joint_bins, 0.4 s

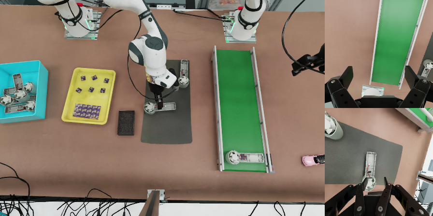R joints 73 43 -32 -94 11 146 -59, 545 4 112, 33 6 -94, 92 21 34, 58. L joints -2 2 -1 -87 3 86 -11, 551 508 466, -4 5 -100, 12 -99 -6, 89. Camera 885 23 1039, -32 0 -95, -2 100 1

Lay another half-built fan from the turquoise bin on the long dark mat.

142 82 102 66 116 137 153 166 128 128 128 128 128 128 128 255
